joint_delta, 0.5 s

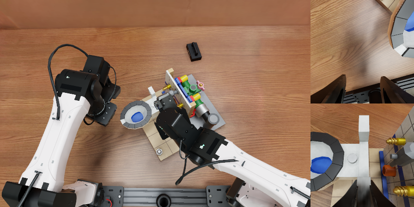R joints 53 74 50 -22 20 15, 263 4 181, 67 31 -68, 47 -88 7, 14. L joints -11 85 83 -88 -1 12, 238 202 209, 1 2 -100, -41 -91 -2, 43. Camera 25 33 888, 36 0 -93, 0 -100 0

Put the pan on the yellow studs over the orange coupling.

R496512488513452525486 L445560529526516463501
